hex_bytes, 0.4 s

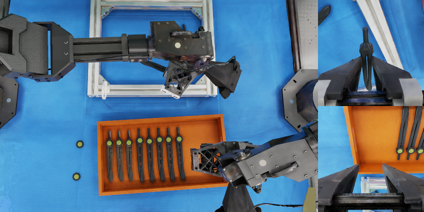R 168 662 18, 1 99 13, -100 1 -5, 38. L 68 696 225, -18 98 6, -38 -1 -92, 12. Camera 787, 4 98 19, 100 -4 0

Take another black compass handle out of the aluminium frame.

8008008008008008006927E59087F97677FF45BFFF
